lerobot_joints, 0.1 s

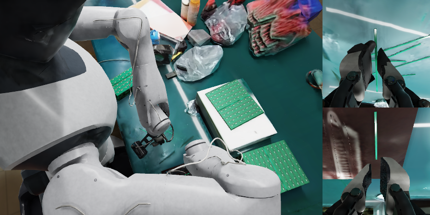R joints 21 -59 -70 -107 -107 -29 -1, 298 -247 49, 0 0 -100, 14 99 0, 11. L joints 0 -102 43 -84 67 -43 -23, 237 -48 35, 0 1 -100, -17 98 1, 2. Camera 105 -336 968, 22 40 -89, 88 -48 0
{"right_j1.pos": 21.4, "right_j2.pos": -58.6, "right_j3.pos": -69.6, "right_j4.pos": -107.3, "right_j5.pos": -106.6, "right_j6.pos": -28.7, "right_j7.pos": -1.2, "right_grip.pos": 9, "left_j1.pos": 0.4, "left_j2.pos": -102.3, "left_j3.pos": 43.1, "left_j4.pos": -84.4, "left_j5.pos": 66.6, "left_j6.pos": -42.7, "left_j7.pos": -23.2, "left_grip.pos": 1}

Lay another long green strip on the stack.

{"right_j1.pos": 21.4, "right_j2.pos": -58.6, "right_j3.pos": -69.6, "right_j4.pos": -107.3, "right_j5.pos": -106.6, "right_j6.pos": -28.7, "right_j7.pos": -1.2, "right_grip.pos": 9, "left_j1.pos": -2.3, "left_j2.pos": -98.2, "left_j3.pos": 43.2, "left_j4.pos": -90.8, "left_j5.pos": 66.3, "left_j6.pos": -41.5, "left_j7.pos": -24.8, "left_grip.pos": 0}
